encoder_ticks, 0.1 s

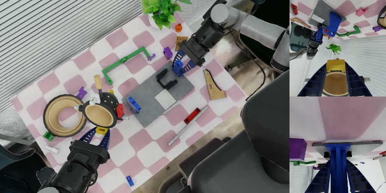R joints -41 -40 36 -52 -105 70 -12, 389 -129 49, -4 70 -71, -100 -5 0, 32. L joints 27 92 -1 -114 164 34 3, 327 252 239, 45 -73 -51, 75 62 -23, 38. Camera 153 208 1120, 20 -15 -97, -59 -81 0
1578,1597,2460,1458,856,2848,1910,32,2354,3098,2038,751,3913,2434,2078,38

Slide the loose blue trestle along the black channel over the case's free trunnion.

1578,1597,2460,1458,856,2848,1910,0,1894,2845,1632,1006,3614,2642,2011,0
